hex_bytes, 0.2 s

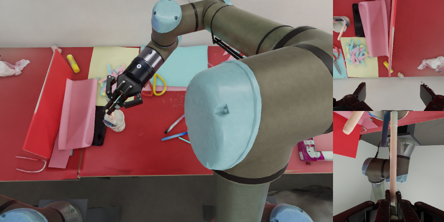R -163 534 241, -58 12 -80, 81 14 -57, 10. L -407 347 295, -1 89 45, -100 -1 0, 87. Camera 754, 1 91 41, 100 -1 0

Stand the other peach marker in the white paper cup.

89A81780E800800800FF480080080080080080000A
